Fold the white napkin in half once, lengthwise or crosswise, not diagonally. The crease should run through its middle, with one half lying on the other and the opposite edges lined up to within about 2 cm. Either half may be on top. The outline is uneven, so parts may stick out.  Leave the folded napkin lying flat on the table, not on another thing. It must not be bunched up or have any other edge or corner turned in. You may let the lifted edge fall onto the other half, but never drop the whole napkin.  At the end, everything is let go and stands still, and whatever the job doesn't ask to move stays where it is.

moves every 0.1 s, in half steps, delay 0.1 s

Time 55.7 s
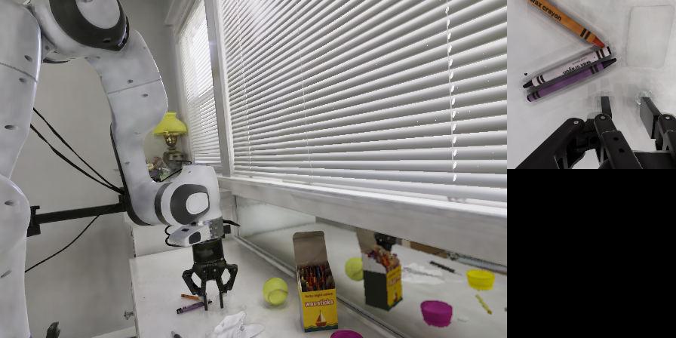C503 R465592453501600501600499507035e427437391

R489444487497490501540
R492434489497482501540
R496424487497468501540
R497416483497460501540
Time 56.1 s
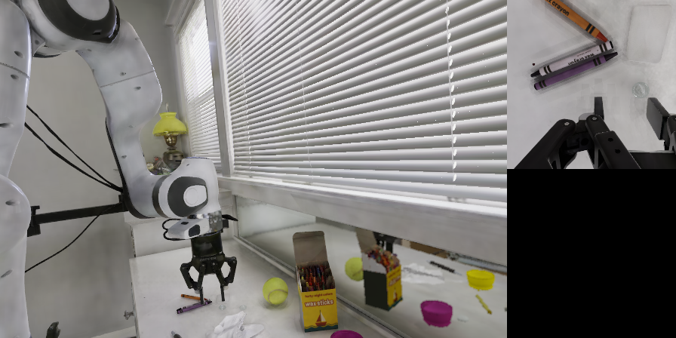C503 R465587452501600501599499512052e424435387

R505414478497454501532
R512412472499452502523
R520416465499450502513
R526422462497448501500
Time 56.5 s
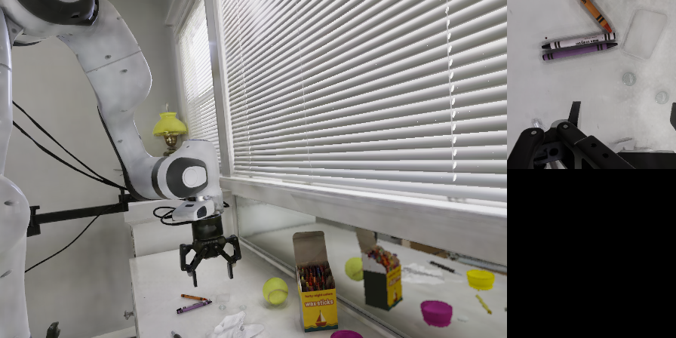C503 R467576451500600501594499534087e419431381

R533428458497448501500
R535432457497450501500
R541436456497450501500
R545438456497450501500
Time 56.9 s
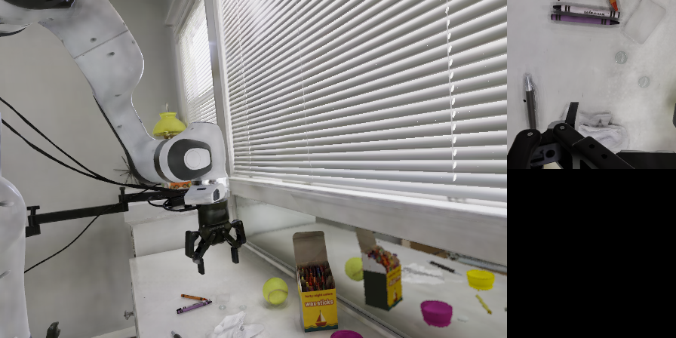C503 R473567446501600501581499558089e415429374

R549440458499450502500
R552442459499450502500
R549450462497454501500
R541458467497462501500
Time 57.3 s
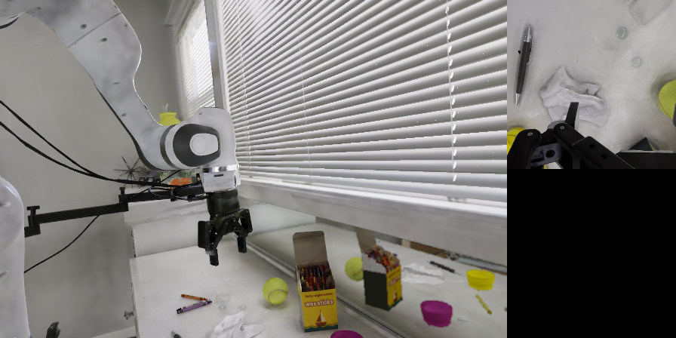C503 R480560440501600501564498577089e412428369

R532466474497470501500
R525470477497476501500
R518476482496482503500
R515476483496484503500
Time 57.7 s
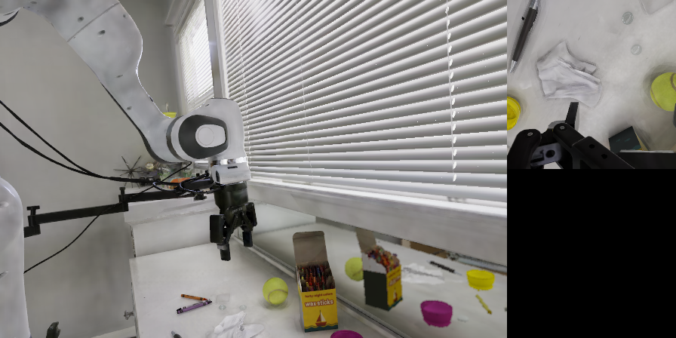C503 R485557437501600502551498586089e412428368

R515478483496486503500
R517478484497486501500
R518476482497488501500
R516478481497488501500
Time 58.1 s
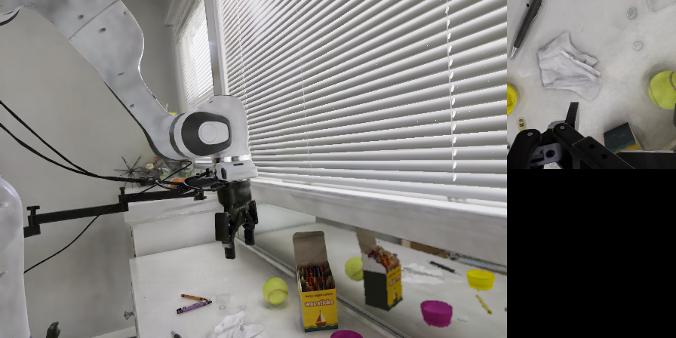C503 R487556436501600502545498589089e412428367

R513480484496492503500
R507482486496496503500
R505482489
R504484493
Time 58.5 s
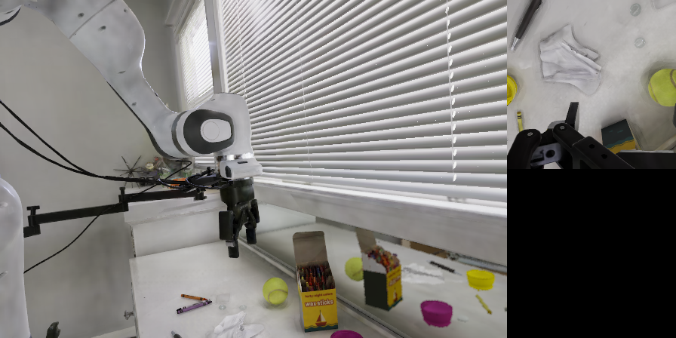C503 R488555435500600502541498591089e412428367

R504484493
R502486492
R502486492
R502486492
R502486492
R502486492
R504486493
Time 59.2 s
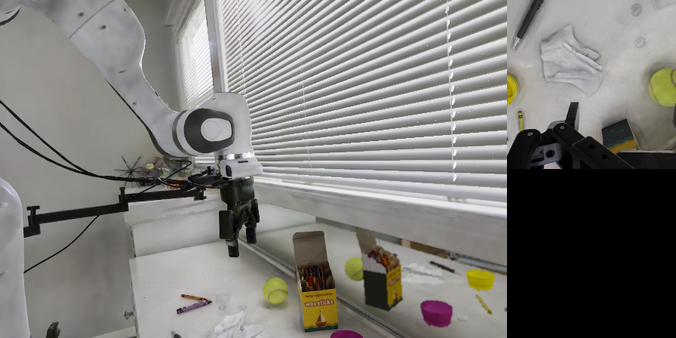C503 R488555434500600501541499591089e412427367

R503490495
R501494498
hold
hold
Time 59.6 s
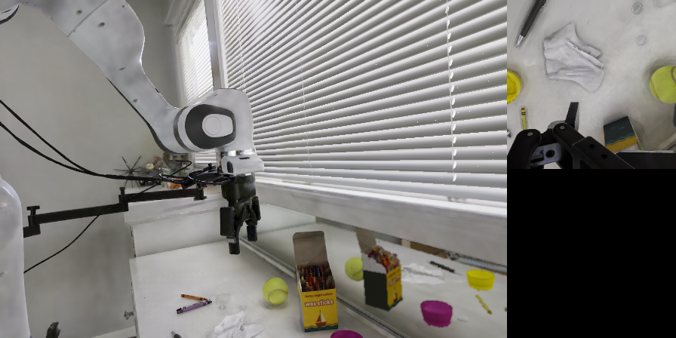C503 R489553434499600501541499591089e412427366

hold
hold
hold
hold
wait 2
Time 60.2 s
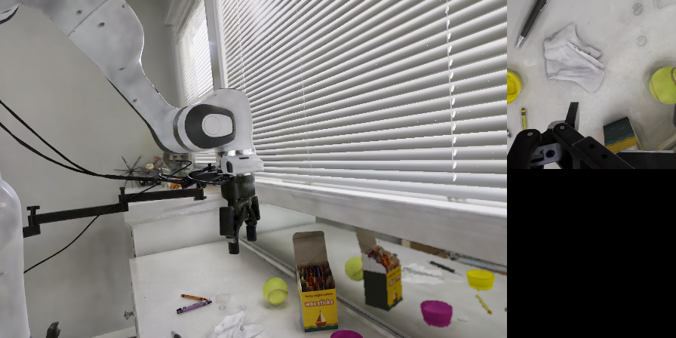C503 R489553434499600501541500591089e412427366

hold
hold
hold
hold
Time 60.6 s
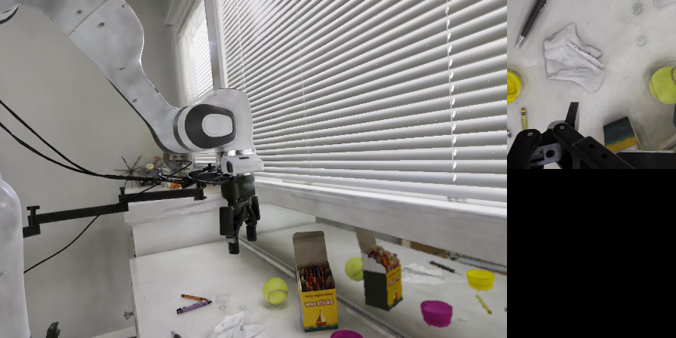C503 R489553434499600501541500591089e412427366

hold
hold
hold
hold
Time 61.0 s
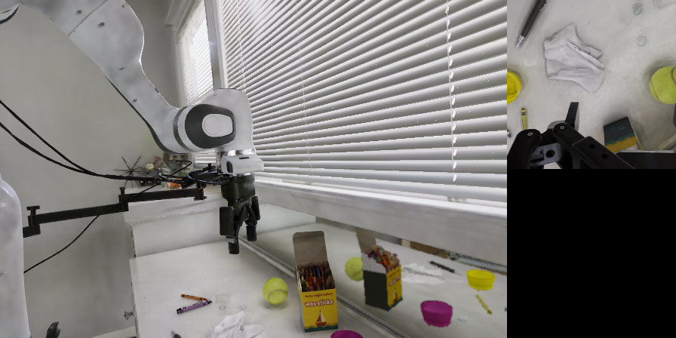C503 R489553434499600501541500591089e412427366

done
